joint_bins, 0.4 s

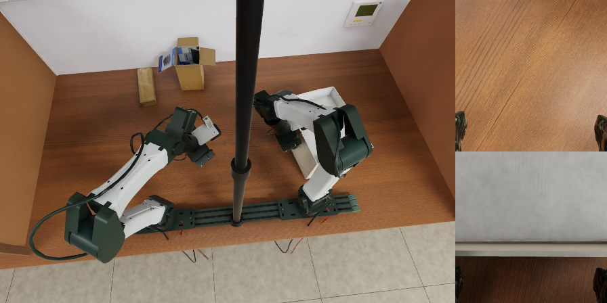R joints 23 93 58 -62 28 104, 254 -225 102, 10 -48 -87, -98 -20 0, 93. L joints -30 61 42 -39 7 30, 224 93 151, 40 -37 -84, -85 -50 -18, 93. Camera -190 34 890, 46 -3 -89, -9 -100 -2

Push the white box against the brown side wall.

96 125 125 142 130 99 254 128 128 128 128 128 127 255
